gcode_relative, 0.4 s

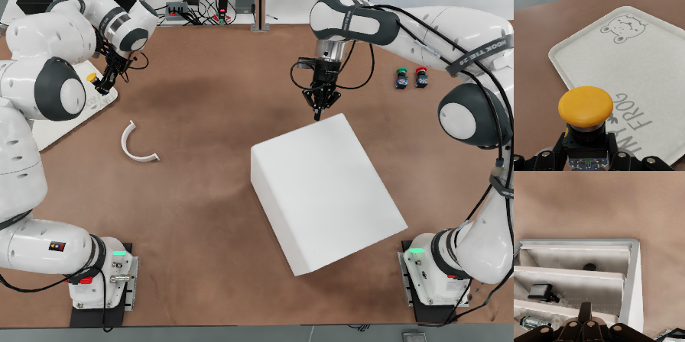R 415 -167 178, -68 12 -73, 15 -94 -30, 0. L 595 588 102, -33 68 -66, 94 18 -28, 40. Camera -95 27 1024, 36 0 -93, -1 -100 -1

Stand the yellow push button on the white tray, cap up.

T2 G91 G1 X-20.3 Y114.7 Z-32.8 A10.5 B-6.0 C5.8 S0.0
